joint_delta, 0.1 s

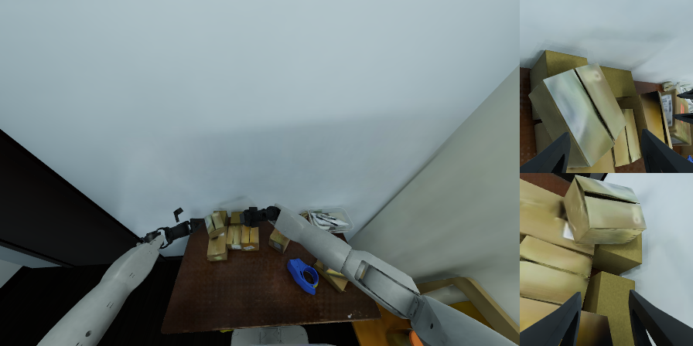R joints -33 -18 60 74 10 2 38, 575 159 203, 17 80 -58, 87 15 47, 39. L joints -10 47 -6 -89 75 32 19, 545 377 223, 66 -57 -49, -15 -74 66, 55. Torso joints -100. Base. Camera 156 61 932, 74 0 -67, 0 -100 0

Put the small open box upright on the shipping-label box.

R480534517469547506489495 L500500500500500500500501 B500500500
